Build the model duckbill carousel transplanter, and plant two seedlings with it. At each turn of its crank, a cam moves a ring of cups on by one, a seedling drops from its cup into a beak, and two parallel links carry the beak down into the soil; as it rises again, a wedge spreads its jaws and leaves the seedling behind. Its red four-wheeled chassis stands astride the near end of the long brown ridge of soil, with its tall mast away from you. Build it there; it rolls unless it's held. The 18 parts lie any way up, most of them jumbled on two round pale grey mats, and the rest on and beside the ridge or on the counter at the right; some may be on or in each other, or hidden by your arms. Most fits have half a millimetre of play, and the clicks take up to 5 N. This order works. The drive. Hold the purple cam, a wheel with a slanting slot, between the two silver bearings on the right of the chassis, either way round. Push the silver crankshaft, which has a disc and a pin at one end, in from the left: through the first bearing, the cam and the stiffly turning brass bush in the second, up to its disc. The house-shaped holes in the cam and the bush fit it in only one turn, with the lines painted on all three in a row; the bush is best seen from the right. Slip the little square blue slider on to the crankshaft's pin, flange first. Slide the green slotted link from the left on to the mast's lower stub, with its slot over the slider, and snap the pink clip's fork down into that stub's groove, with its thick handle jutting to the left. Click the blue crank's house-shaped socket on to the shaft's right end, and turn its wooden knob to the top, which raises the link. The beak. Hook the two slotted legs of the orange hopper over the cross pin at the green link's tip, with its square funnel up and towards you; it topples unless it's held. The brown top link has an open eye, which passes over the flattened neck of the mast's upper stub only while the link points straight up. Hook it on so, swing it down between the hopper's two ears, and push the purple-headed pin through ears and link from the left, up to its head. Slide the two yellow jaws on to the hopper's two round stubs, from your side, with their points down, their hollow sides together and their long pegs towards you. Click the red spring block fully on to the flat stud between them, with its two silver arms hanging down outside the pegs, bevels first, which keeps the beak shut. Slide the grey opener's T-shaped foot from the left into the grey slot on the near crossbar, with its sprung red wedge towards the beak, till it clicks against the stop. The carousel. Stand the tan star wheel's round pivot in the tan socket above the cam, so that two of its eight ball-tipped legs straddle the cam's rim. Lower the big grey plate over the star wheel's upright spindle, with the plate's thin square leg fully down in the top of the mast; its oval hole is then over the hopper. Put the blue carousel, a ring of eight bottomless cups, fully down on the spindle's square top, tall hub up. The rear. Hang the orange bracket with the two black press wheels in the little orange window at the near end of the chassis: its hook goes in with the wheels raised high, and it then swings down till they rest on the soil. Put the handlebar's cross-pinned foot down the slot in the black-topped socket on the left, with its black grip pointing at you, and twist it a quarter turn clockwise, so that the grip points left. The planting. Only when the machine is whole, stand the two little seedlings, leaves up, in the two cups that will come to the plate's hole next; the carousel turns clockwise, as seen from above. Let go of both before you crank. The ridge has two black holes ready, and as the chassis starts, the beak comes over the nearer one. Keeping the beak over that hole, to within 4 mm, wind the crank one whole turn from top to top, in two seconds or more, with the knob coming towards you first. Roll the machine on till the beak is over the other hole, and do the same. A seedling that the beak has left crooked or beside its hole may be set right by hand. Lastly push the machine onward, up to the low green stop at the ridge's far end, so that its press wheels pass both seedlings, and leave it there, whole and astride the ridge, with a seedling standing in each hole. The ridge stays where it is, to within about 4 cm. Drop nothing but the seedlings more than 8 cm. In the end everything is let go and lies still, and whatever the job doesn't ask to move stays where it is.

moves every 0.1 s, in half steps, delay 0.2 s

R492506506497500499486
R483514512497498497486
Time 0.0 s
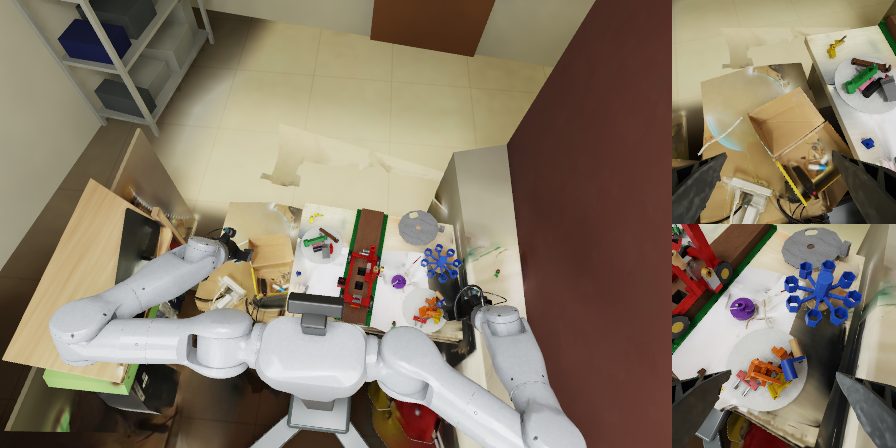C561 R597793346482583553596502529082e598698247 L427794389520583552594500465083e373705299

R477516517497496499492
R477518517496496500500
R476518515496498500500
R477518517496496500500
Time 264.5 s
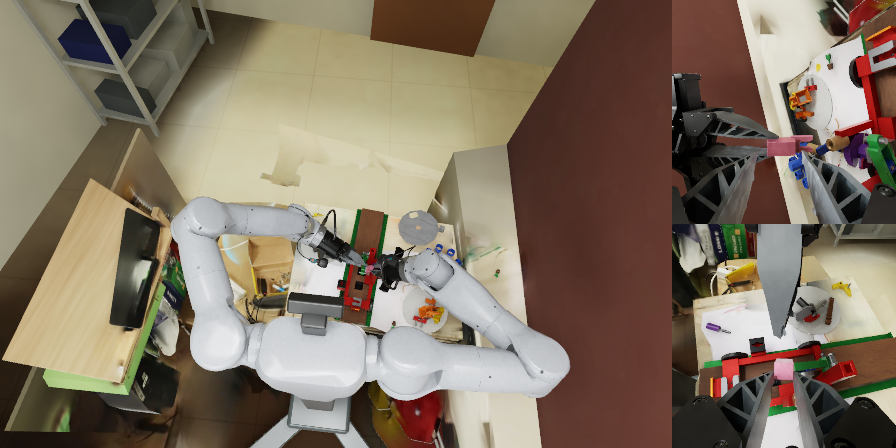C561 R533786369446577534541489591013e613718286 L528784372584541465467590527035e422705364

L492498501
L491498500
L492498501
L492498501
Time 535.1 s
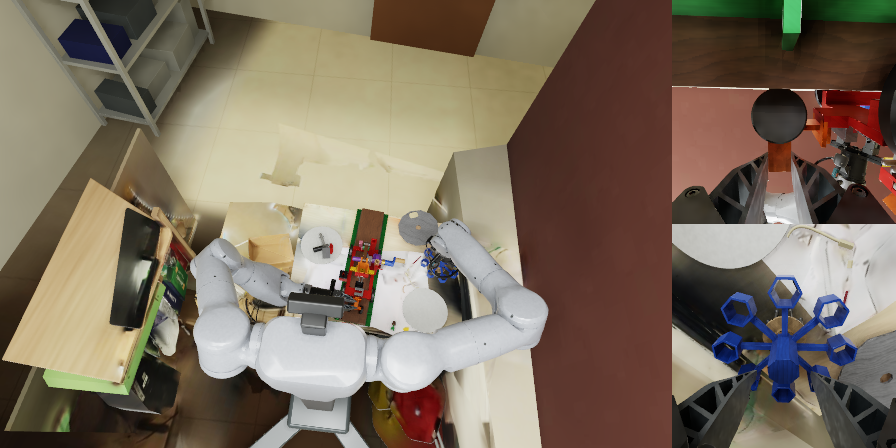C561 R600812390518597518429500571042e609716311 L525816348598501480520503598016e423748357

R503512501
R502510504
R502510504
R501508502
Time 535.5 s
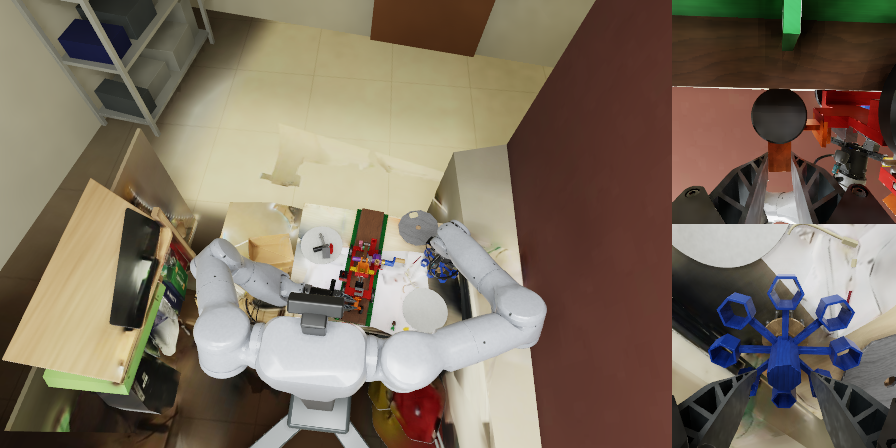C561 R600814390518597518429500571042e608717312 L525816348598501480520503598016e423748357

R503508501
R503508501
R503508501
R501506502
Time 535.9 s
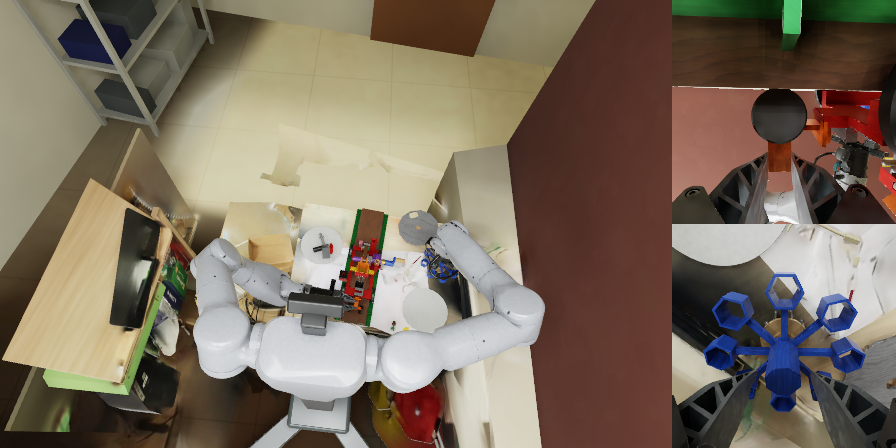C561 R601815390518597518429500571042e608717313 L525816348598501480520503598016e423748357

R501504502
R501504502
R503506501
R503506501
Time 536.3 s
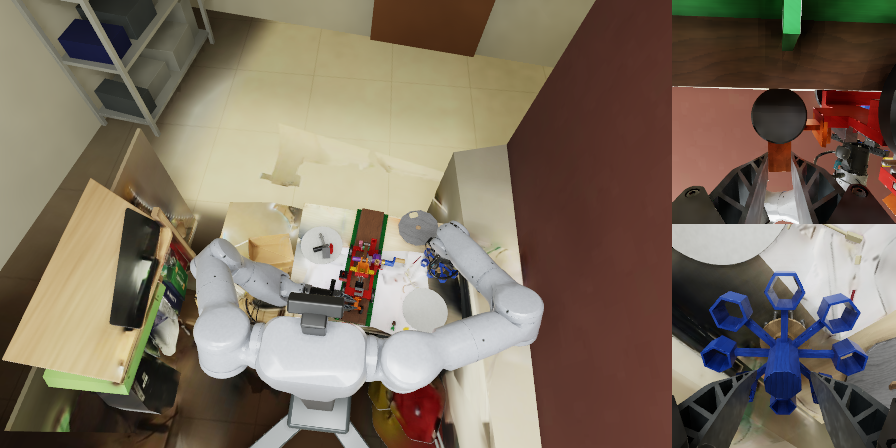C561 R601816390518597518429500571042e608717313 L525816348598501480520503598016e423748357

R503506501
R501506502
R501508502
R501508502
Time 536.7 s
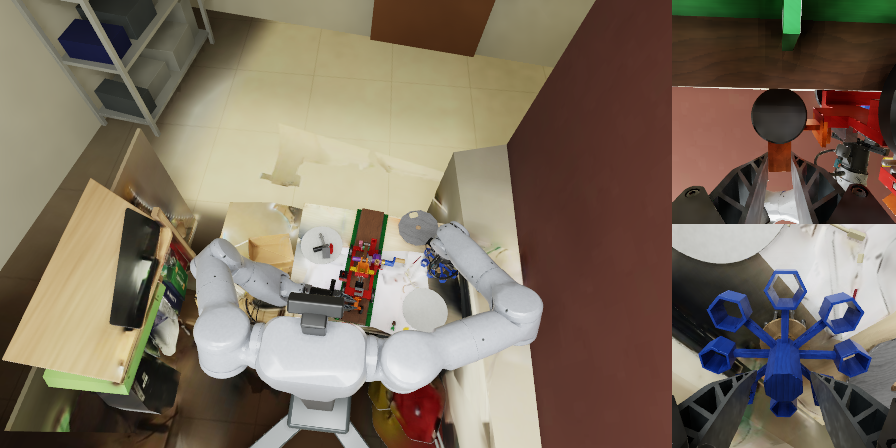C561 R601817391518597518429500571042e608718314 L525816348598501480520503598016e423748357

R502504499
hold
hold
R500502500500500500460
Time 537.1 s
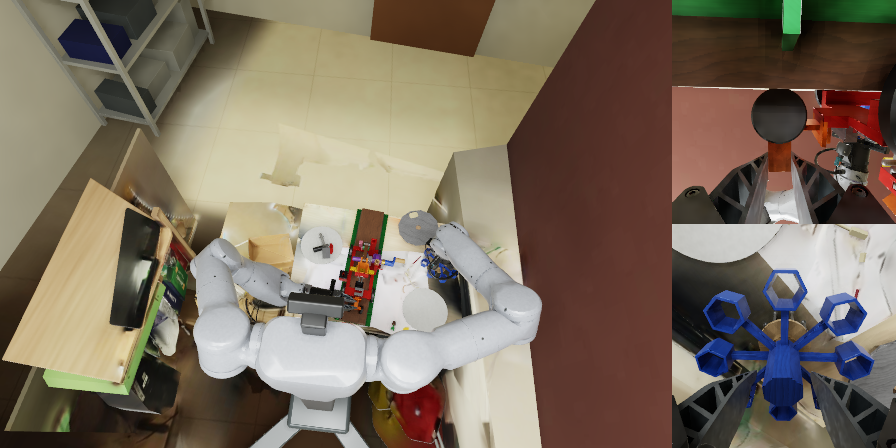C561 R601818391518597518429500571042e607718314 L525816348598501480520503598016e423748357

R500502500500500500460
R500500500500500500473
R500500500500500500475
R500500500500500500475
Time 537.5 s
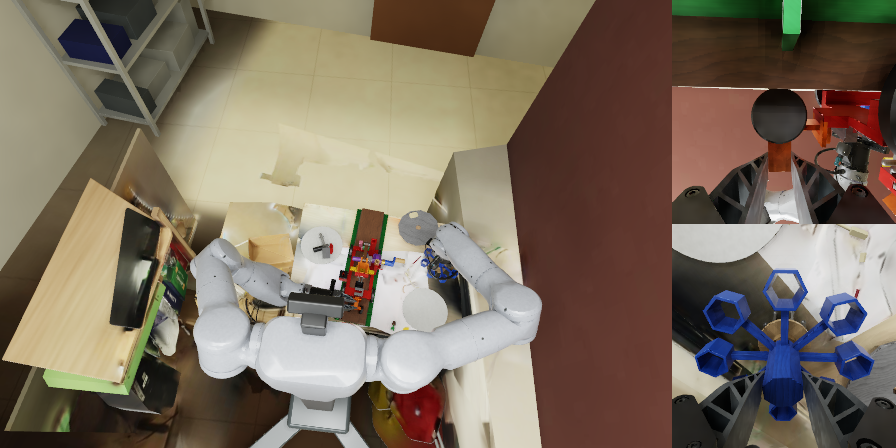C561 R601818391518597518429500571027e607718314 L525816348598501480520503598016e423748357

R500500500500500500475
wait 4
R500494500 L500500500500500500514
R500488500 L500500500500500500513
R501482502 L500500500500500500510e477512484
R501476502 Le473518479
R499478503 L489490505
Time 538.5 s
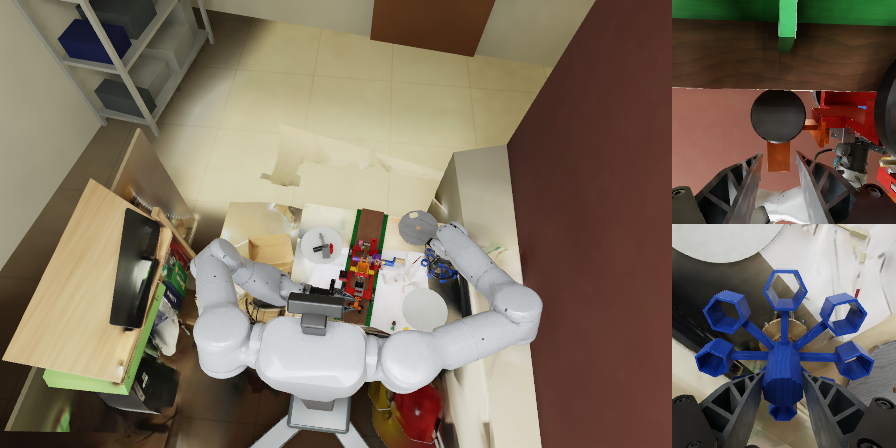C561 R601817390518597518429500571027e607718314 L525816348598502480520502598026e422748356

R499480503 L479488503
R499484503 L473488503
R499484503 L473486503e449506470
R499482503 L475488509501500502500e445508465
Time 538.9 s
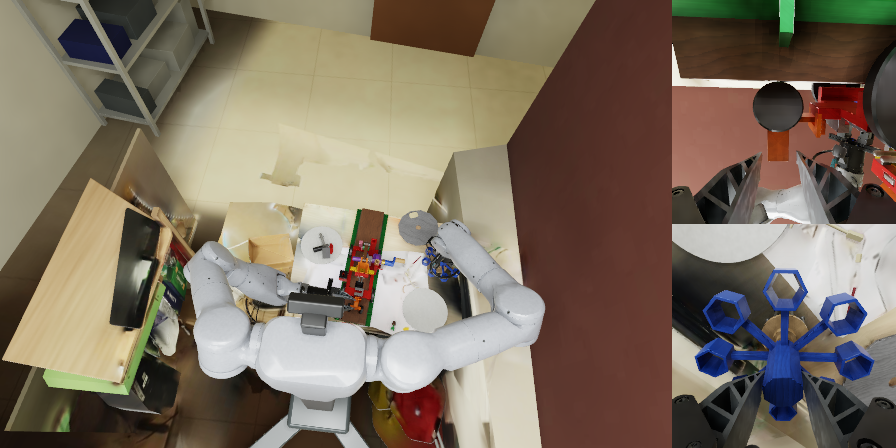C561 R601814390519597518429501571027e608717313 L522815349598501481519503598027e417749354

R499482503 L478490523503494503500
R497482503 L479492521504496505500
R497484503 L479492521504498505500
R499482503 L479494522506498504500e465500476
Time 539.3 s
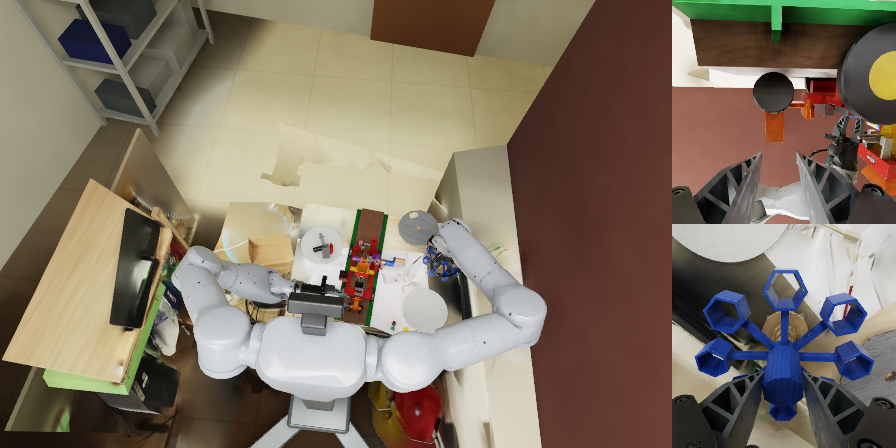C561 R601812390519597518429501571027e608716312 L518813351598503482518502598027e410748350

R499482503 L479494521504498505500e464504472
R499488503 L480498524504496505500
R499494503 L482504523507498506500
R499496503 L484506527508496507500
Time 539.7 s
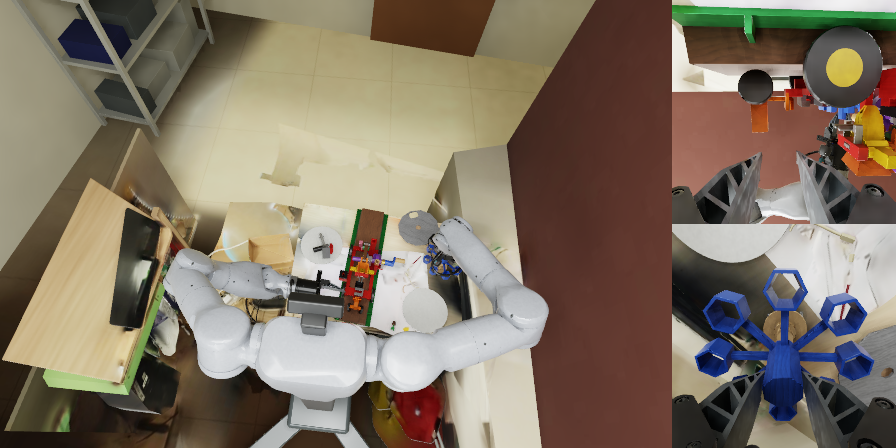C561 R601809390519597518430501571027e608715311 L514812356599506484516500599027e405747348

R499496503 L481508531508496507500e481502482
R499496503 L482506528507496506500e480506480
R499496503 L482508528505496506500
L480510529506496508500
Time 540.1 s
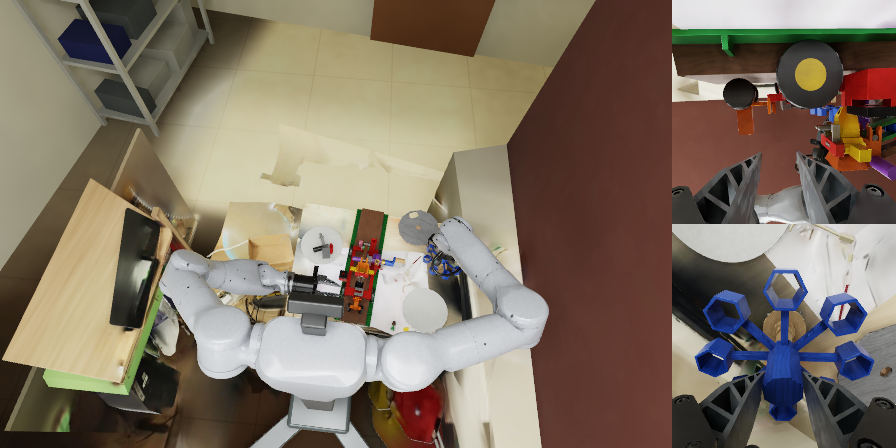C561 R601809390518597518429500571027e609715311 L511813360599510487513496599027e403746347

L486506522505498506500
L486506522505498506540
L483508525505496506540e486504484
L481508531508494507526e484504483
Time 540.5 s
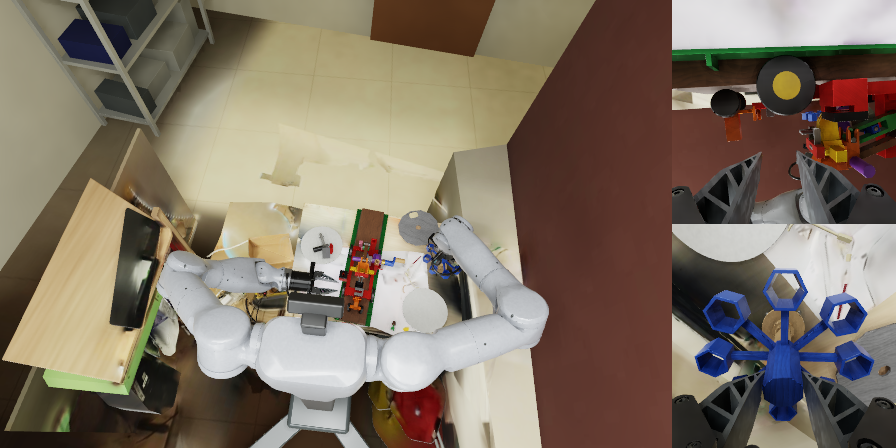C561 R601809391518597518429500571027e609715311 L509815364598514490511494599034e402746346

L480510529508496507507
L480508529506496508500
L478508530506496508500
L479508531508496507500
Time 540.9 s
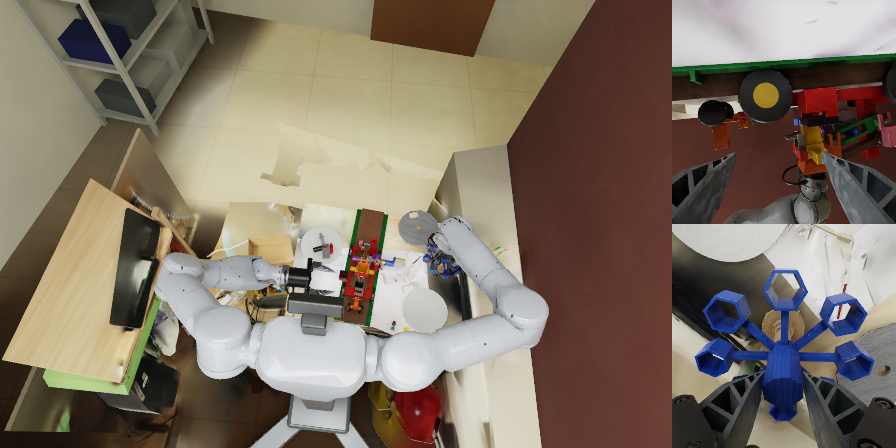C561 R601809391518597518429500571027e609715311 L506816369598518494508490599066e400746345

L484506523505498506500
L484506523505496506500
L481508526505496506500
L478508530506496508500
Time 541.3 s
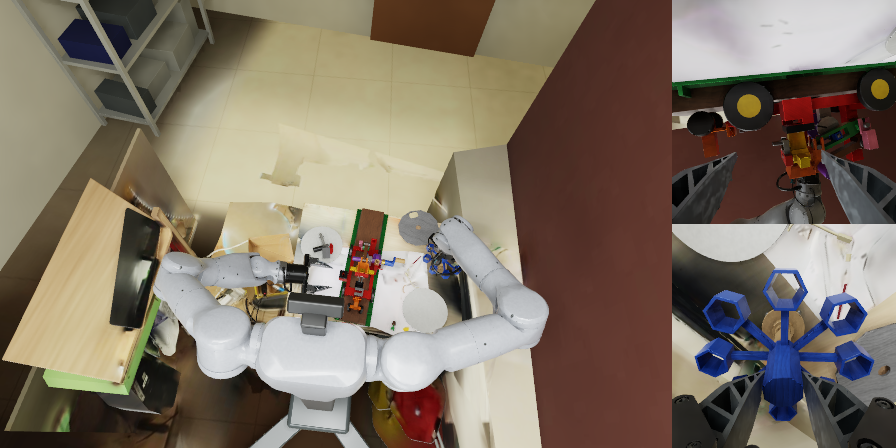C561 R601809391518597518429500571027e609715311 L504817374598522497506487599066e400745345

L479508531506496508500e488504488
L479508531508496507500e490504487
L478510530506494508500
L477512528506494508500
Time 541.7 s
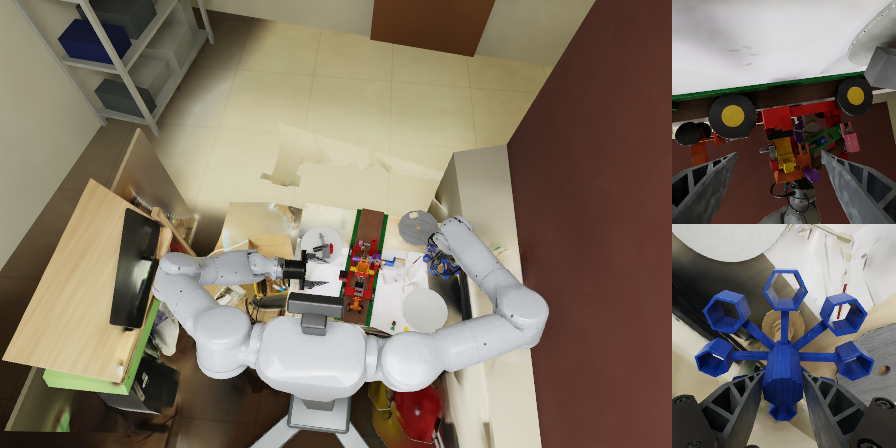C561 R601809391518597518429500571027e609715311 L501818379597525501504483598066e399744344

L483506521505498506500
L482506523505498506500
L479508527506496508500
L476510530506494508500
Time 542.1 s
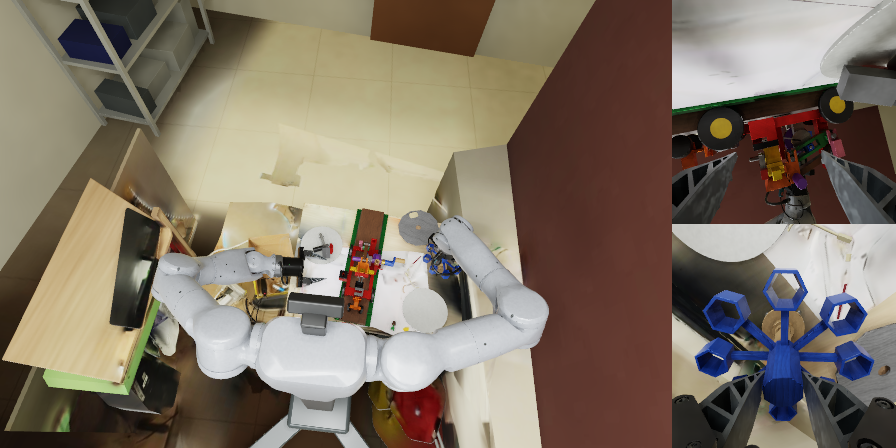C561 R601809391518597518429500571027e609715311 L499820383596528504502480598066e398744344

L476508530506496508500
L477508532506496508500
L477508532506494508500
L480508529506496508500
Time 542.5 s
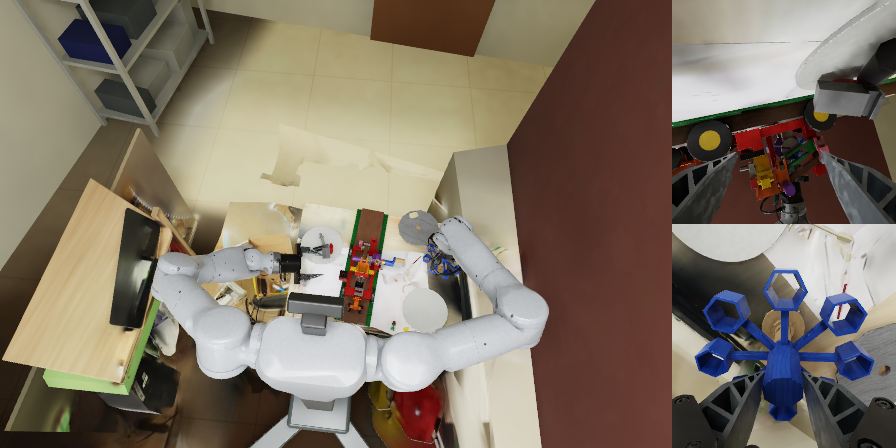C561 R601809391518597518429500571027e609715311 L496822387595531508500476597066e398744344

L483506521505498506500
L483506521505496506500
L485506520503496507500
L483506521503496507500
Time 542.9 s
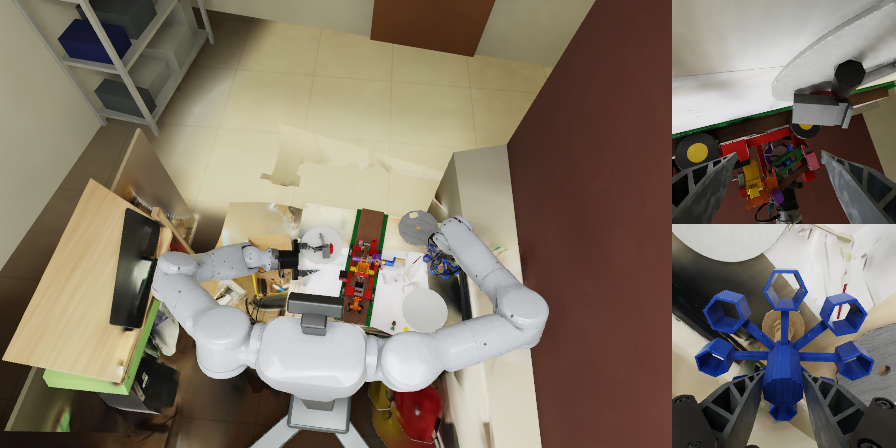C561 R601809391518597518429500571027e609715311 L493823392593534511498473596066e398743344

L483504521505498506500
L482506519502498505500
L484504518502496505500
L487504515502498505500
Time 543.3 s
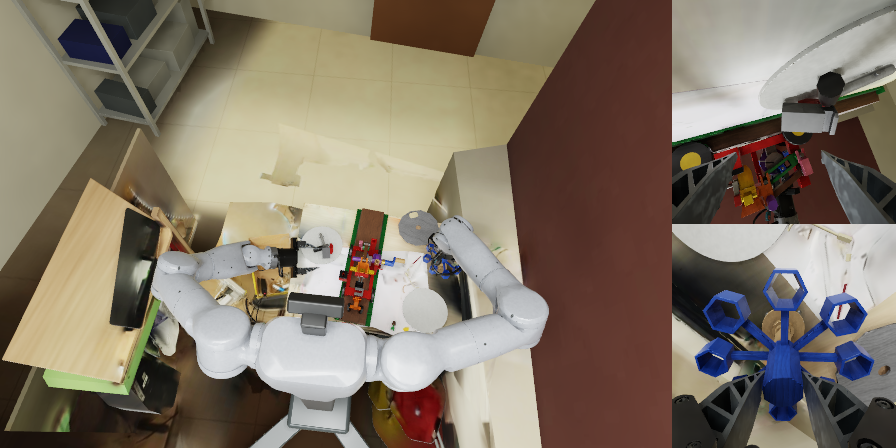C561 R601809391518597518429500571027e609715311 L492824395592536514497471596066e398743344

L488502512
L489504514502498504500
L490502513
L490504511502498505500
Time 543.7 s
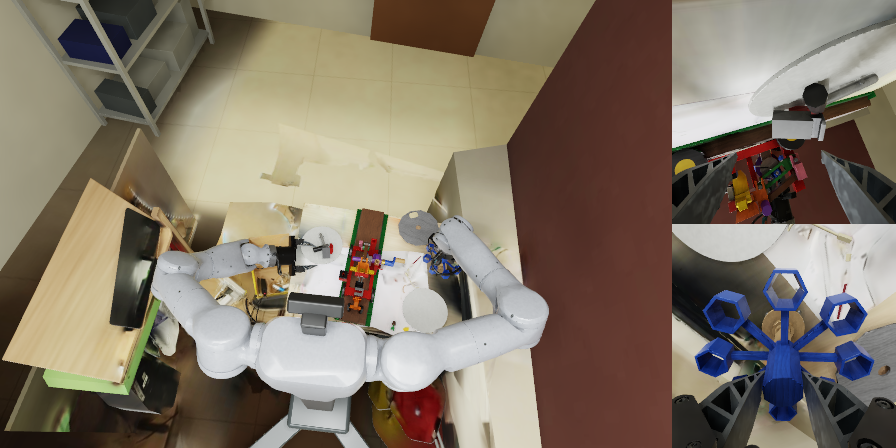C561 R601809391518597518429500571027e609715311 L490824397591538516496469595066e398743345

L489504509
L491502509
L490502507
L489502509502498504500
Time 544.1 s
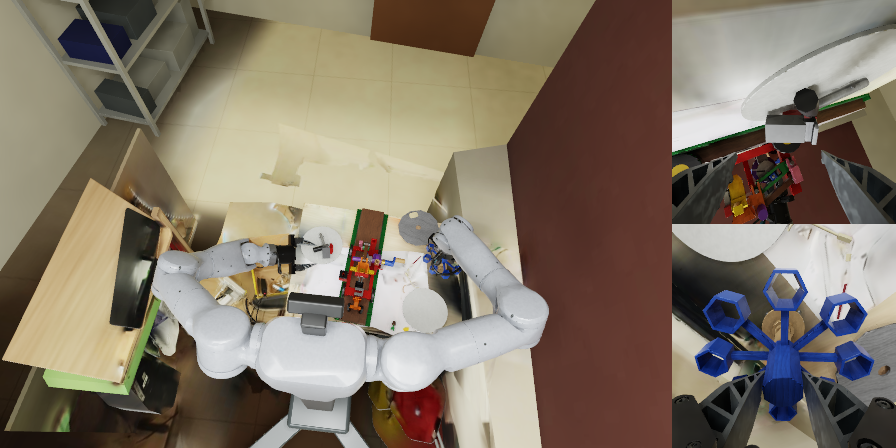C561 R601809391518597518429500571027e609715311 L490825398591539517496468595066e399743345

L491502509
L491504509
L489504509502500504500
L491502509
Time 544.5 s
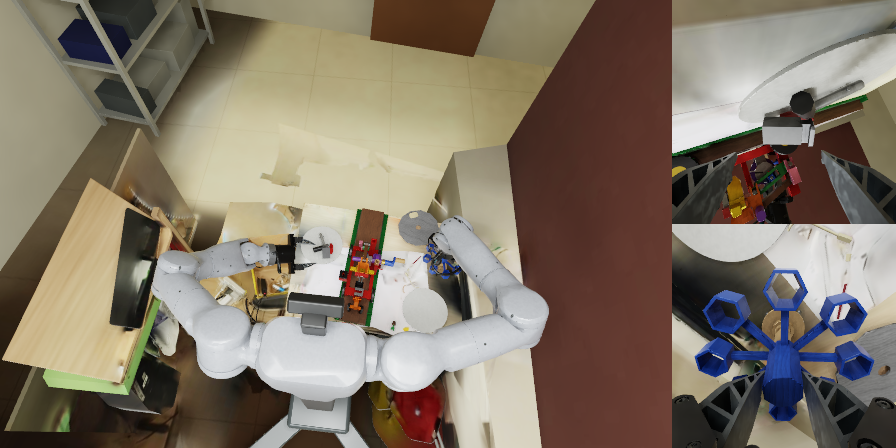C561 R601809391518597518429500571027e609715311 L489825399590539518495468594066e399743345

L490502507502498504500
L491502509
L491502509502498504500
L490504507
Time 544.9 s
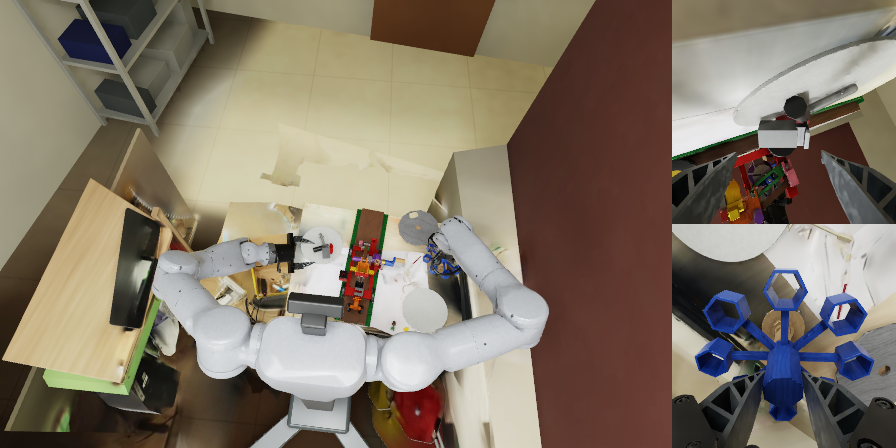C561 R601809391518597518429500571027e609715311 L489825400590539519495466594066e399743345

L492504506
L491502504
L493502503
L493502503
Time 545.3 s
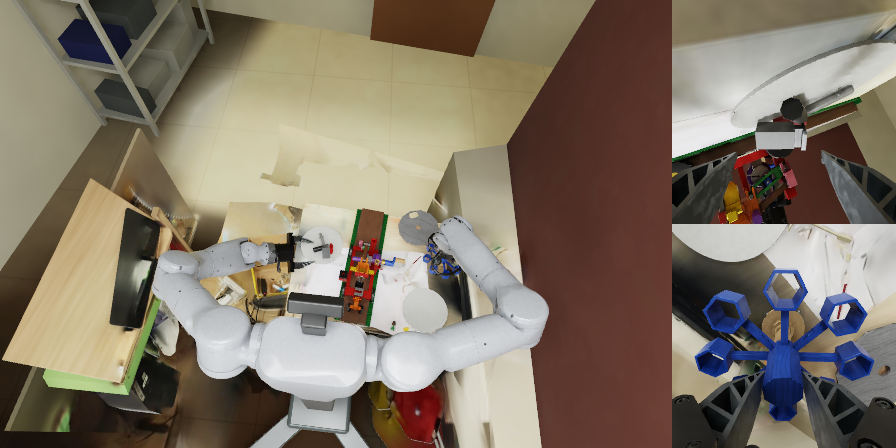C561 R601809391518597518429500571027e609715311 L488825401590539520495466594066e399743345

L493502503
L494502501
L496502500
hold
